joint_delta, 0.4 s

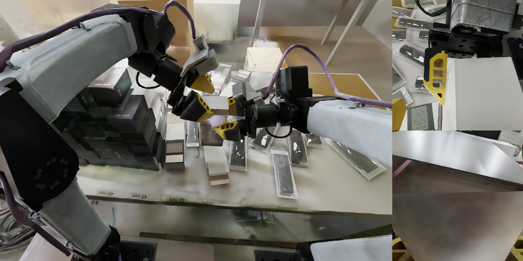R joints 9 86 53 -15 -73 -55, 295 -27 207, 5 98 -21, 99 -2 14, 48. L joints -16 102 100 -75 54 64, 307 -1 261, -10 -82 -57, -99 3 13, 94. Camera -17 -1 550, 62 7 -78, 6 -100 -4

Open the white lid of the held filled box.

R501503506484494482496 L507513566470490497499
